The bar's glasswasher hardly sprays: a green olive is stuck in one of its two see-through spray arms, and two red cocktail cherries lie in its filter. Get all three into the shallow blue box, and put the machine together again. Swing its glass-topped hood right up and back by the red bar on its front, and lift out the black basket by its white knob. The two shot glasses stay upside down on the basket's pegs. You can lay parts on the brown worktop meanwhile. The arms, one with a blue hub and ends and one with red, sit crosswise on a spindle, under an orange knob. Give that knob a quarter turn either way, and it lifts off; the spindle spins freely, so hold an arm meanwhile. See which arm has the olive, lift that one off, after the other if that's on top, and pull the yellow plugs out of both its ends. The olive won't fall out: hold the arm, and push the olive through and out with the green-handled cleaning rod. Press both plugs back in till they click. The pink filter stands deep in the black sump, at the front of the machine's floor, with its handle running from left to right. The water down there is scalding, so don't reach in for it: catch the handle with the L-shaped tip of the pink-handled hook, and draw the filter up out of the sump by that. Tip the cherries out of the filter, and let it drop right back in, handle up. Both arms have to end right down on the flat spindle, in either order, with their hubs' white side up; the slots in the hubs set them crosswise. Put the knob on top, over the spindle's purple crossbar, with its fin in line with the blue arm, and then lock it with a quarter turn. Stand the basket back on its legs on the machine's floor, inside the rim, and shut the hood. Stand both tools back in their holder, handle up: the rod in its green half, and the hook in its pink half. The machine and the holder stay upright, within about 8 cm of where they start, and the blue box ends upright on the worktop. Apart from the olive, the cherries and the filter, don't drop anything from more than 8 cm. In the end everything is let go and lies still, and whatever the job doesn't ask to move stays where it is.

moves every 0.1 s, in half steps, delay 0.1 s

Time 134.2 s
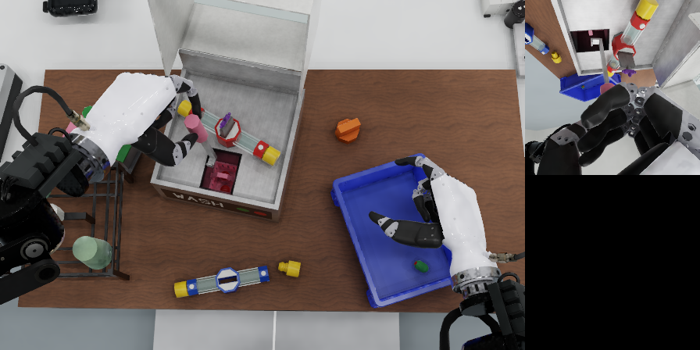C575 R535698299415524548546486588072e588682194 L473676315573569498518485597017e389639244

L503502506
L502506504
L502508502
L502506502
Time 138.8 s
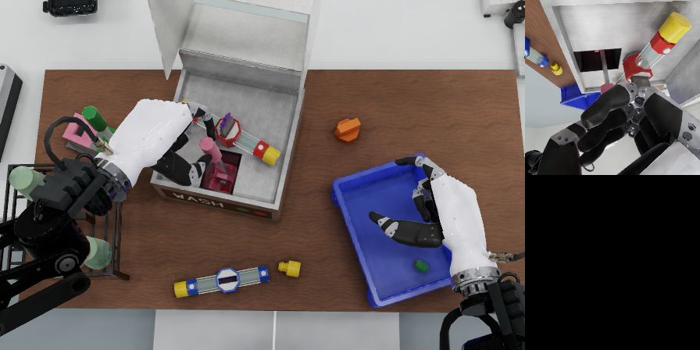C575 R535698299415524548546486588072e588682194 L476690312574567496518486597017e390642245

hold
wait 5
L500490500
L498482500
L496472500
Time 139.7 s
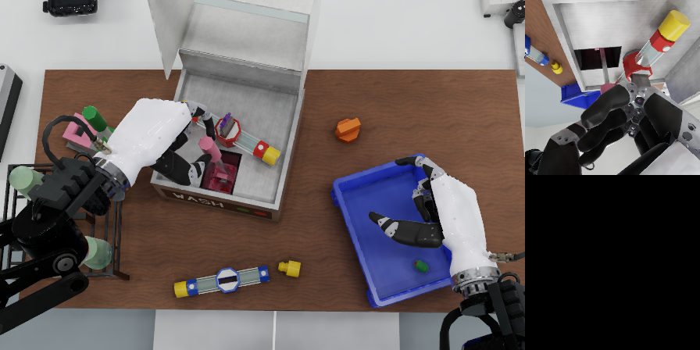C575 R535698299415524548546486588072e588682194 L476689312574567496518486597017e390641245

L496468500
L498460502
L498454502
L498450502
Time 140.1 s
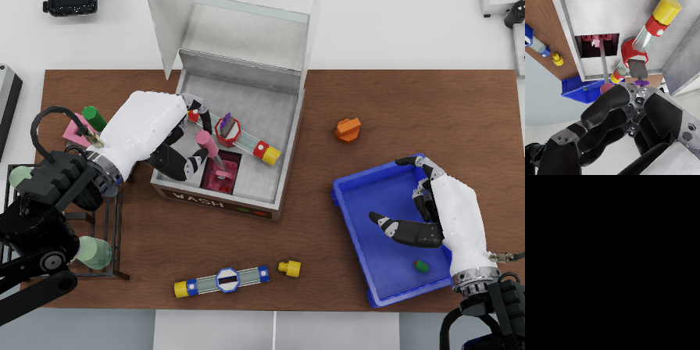C575 R535698299415524548546486588072e588682194 L475682312574567496518486597017e389638245

L498450502
L498448502
L498444502
L500442502e496456504
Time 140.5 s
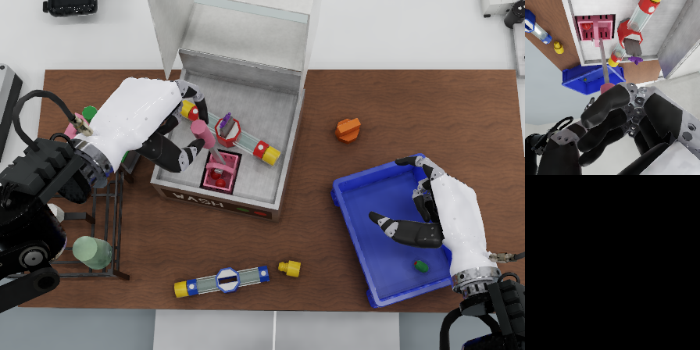C575 R535698299415524548546486588072e588682194 L475671311574567496518486597017e388633246

L502440502e499452506
L512438501504504500490
L523450492502506500490
L539470483500508502490
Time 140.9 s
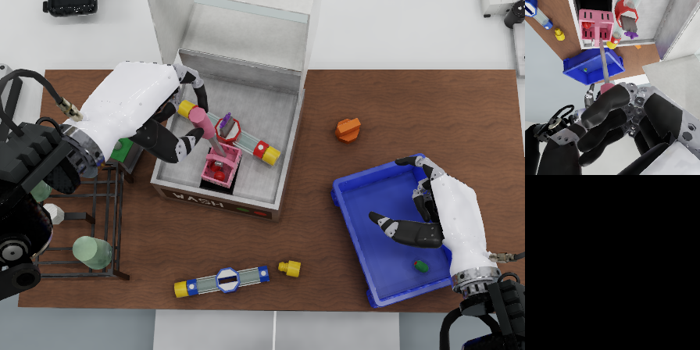C575 R535698299415524548546486588072e588682194 L477661311575566495519486597017e388626247

L554480477502510500490
L567488480500514500490e530480540
L569494484500514500490e536474543
L570482494504514498490
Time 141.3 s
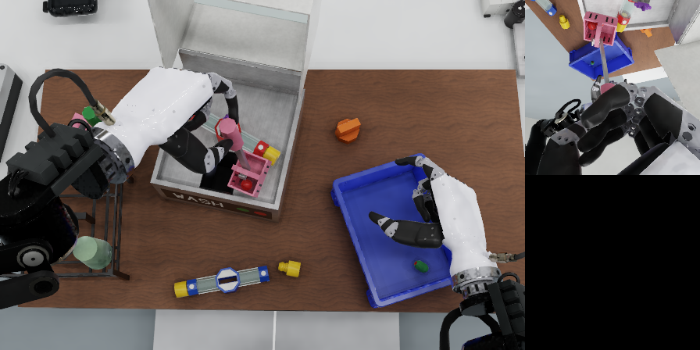C575 R535698299415524548546486588072e588682194 L487659307573567489526488596017e393624253

L570496492502514500490
L564508498500512500490
L561510505500512500490e545484536
L553514513498510500490e543476532
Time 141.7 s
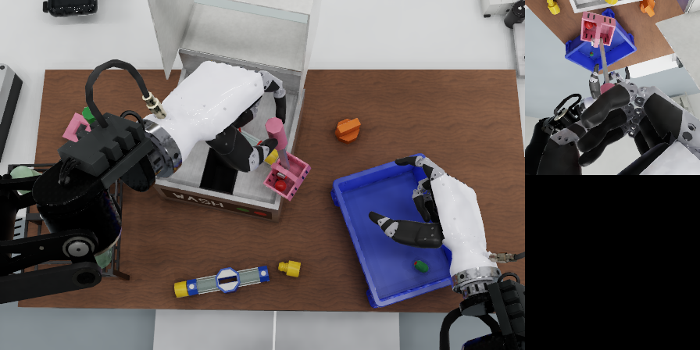C575 R535698299415524548546486588072e588682194 L499659306572567483534487593017e400623261

L546500520502508498490
L533504513502506498490
L527508508500506500490
L523508508e523482514
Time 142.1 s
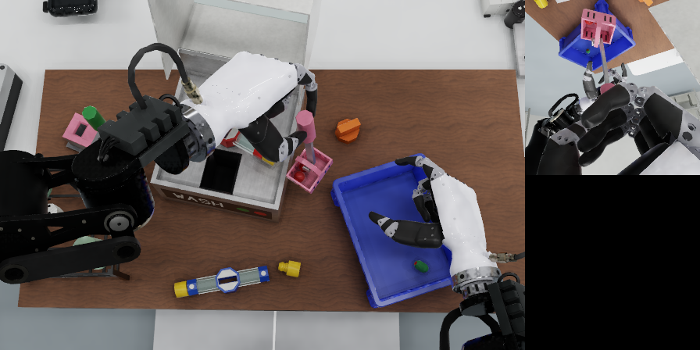C575 R535698299415524548546486588072e588682194 L507660309572566479538487592017e407621265

L521508508500504500490e523476512
L519496508
L514500505
L512502503
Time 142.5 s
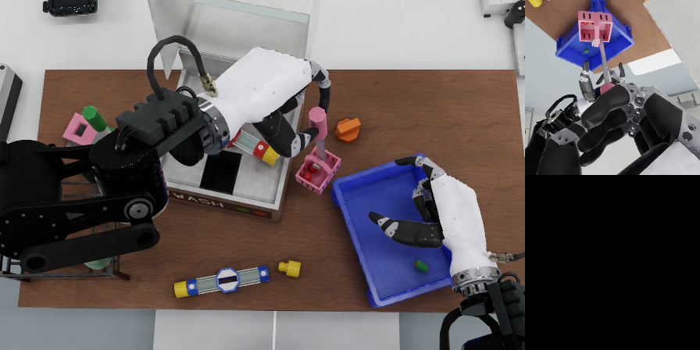C575 R535698299415524548546486588072e588682194 L511662311572566478540487591017e410618267

L510502503500502502490
L510504503e512482505
L510504503500504500490e514480505
L512496505
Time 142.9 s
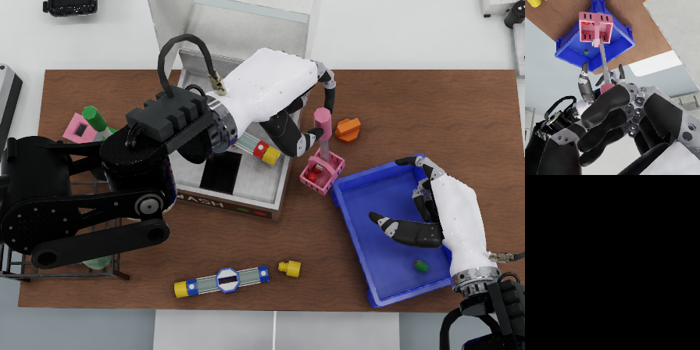C575 R535698299415524548546486588072e588682194 L512663311571567477541488590017e412617268

L506498503
L504500500
hold
hold
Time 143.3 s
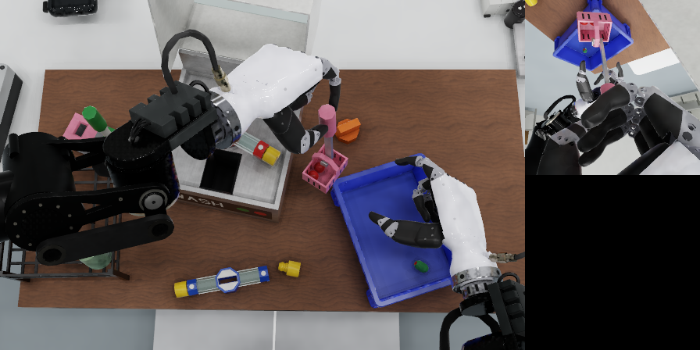C575 R535698299415524548546486588072e588682194 L513663312571566476542487590017e413616268

hold
hold
hold
hold
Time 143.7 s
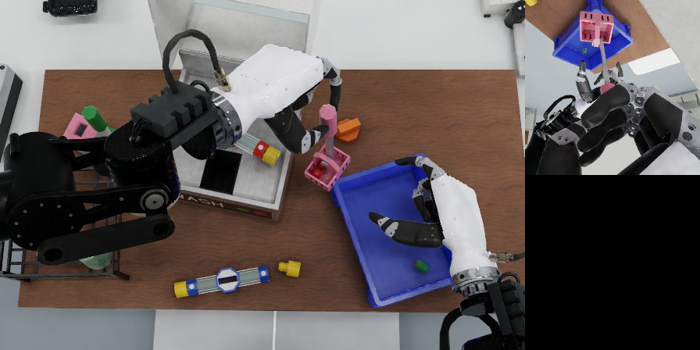C575 R535698299415524548546486588072e588682194 L513663312571566476542487590017e414616268

hold
hold
hold
hold
